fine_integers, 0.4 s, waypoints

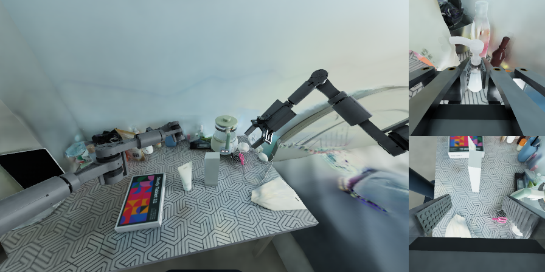R 541 -200 275, -3 57 -82, 100 7 2, 81. L 751 364 121, 40 69 -60, 86 -51 -1, 15. Base. Camera 55 0 650, 81 0 -58, 0 -100 0
54100,-19987,27517,-17966,-19386,-5849,8060,75070,36402,12104,-21430,-12169,-10685,1524,0,0,0

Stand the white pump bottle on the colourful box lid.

54107,-20009,27546,-17980,-19383,-5864,8060,72286,31440,18396,-21400,-12124,-10691,384,2,-1,-20
